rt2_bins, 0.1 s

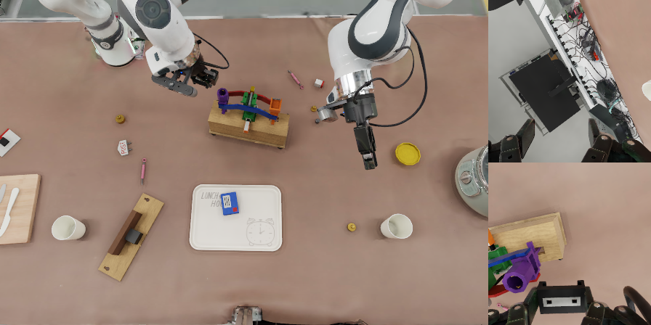R 309 -128 261, -22 12 -97, -38 -92 -2, 50. L 607 319 332, 93 20 -31, -36 44 -82, 60. Camera 852 20 1050, -33 -2 -94, -1 100 -2

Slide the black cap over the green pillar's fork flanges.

0 127 139 130 129 128 132 224 128 128 128 128 128 128 74
